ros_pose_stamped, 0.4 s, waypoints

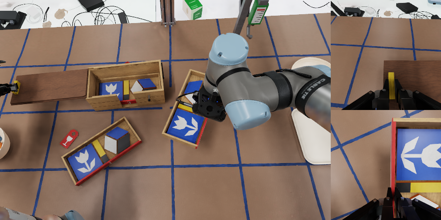R 474 -136 132, -1 0 -100, 39 92 0, 7. L 600 584 135, 64 5 -77, 8 -100 0, 13. Camera 177 -12 798, 42 4 -91, -2 -100 -5
right_pose: {position: {x: 0.4739, y: -0.1361, z: 0.1316}, orientation: {x: -0.201, y: -0.980, z: 0.000, w: 0.005}}
right_gripper: {position: 0.0070}
left_pose: {position: {x: 0.6001, y: 0.5840, z: 0.1350}, orientation: {x: -0.940, y: -0.040, z: -0.339, w: 0.013}}
left_gripper: {position: 0.0126}

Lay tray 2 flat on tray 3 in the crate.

right_pose: {position: {x: 0.5206, y: 0.0069, z: 0.1577}, orientation: {x: -0.440, y: -0.898, z: -0.001, w: 0.002}}
right_gripper: {position: 0.0002}
left_pose: {position: {x: 0.6001, y: 0.5838, z: 0.1350}, orientation: {x: -0.940, y: -0.040, z: -0.339, w: 0.012}}
left_gripper: {position: 0.0000}
